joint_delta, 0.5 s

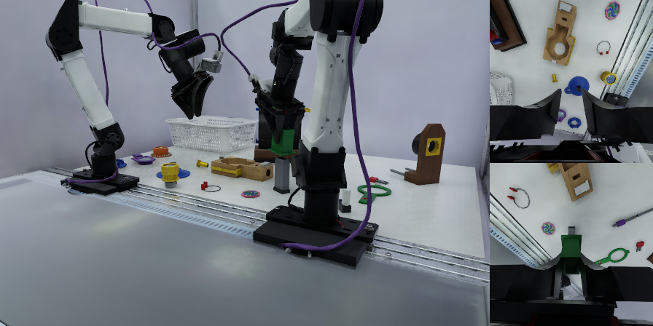R joints 40 76 63 -58 -6 -20, 194 -133 144, 19 29 -94, 87 -49 2, 32. L joints -27 70 66 -62 23 47, 208 152 189, 16 -52 -84, -98 -21 -5, 45. Camera -598 -497 284, 83 50 -23, 51 -86 0

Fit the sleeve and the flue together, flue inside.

R494547501497499500468
